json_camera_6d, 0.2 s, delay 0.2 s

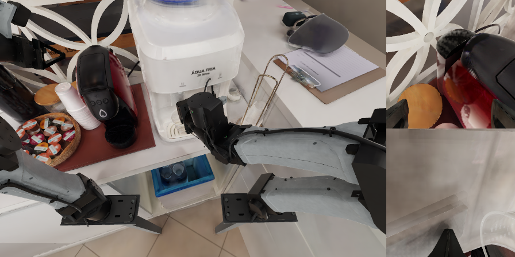R -38 -78 549, -46 -52 72, 17 75 64, 0. L -393 -209 478, 35 -31 89, 91 32 -25, 72. Camera 571, 0 -55 -83
{"right": {"position": [-0.038, -0.078, 0.549], "rotation": [0.874, -0.414, 0.255, 0.168, 0.749, 0.641], "gripper": 0.000}, "left": {"position": [-0.393, -0.209, 0.478], "rotation": [0.210, -0.896, -0.390, 0.914, 0.321, -0.246], "gripper": 0.072}}

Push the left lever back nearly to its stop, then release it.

{"right": {"position": [-0.039, -0.083, 0.544], "rotation": [0.875, -0.408, 0.260, 0.150, 0.740, 0.656], "gripper": 0.000}, "left": {"position": [-0.396, -0.230, 0.506], "rotation": [0.249, -0.864, -0.438, 0.873, 0.396, -0.284], "gripper": 0.072}}
